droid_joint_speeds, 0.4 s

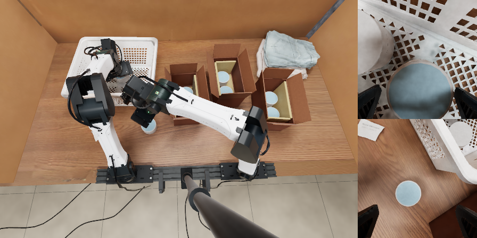R joints 61 111 103 -56 1 0, 234 159 177, 23 35 -91, 87 -50 2, 91. L joints 8 126 95 -38 -5 -11, 499 328 44, 35 13 -93, 34 -94 0, 90. Camera -27 33 790, 34 -1 -94, -3 -100 0

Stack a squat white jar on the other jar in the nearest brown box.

[0.05, 0.02, -0.20, 0.19, -0.01, -0.04, 0.00, 0.00, 0.00, 0.00, 0.00, 0.00, 0.00, 0.00]
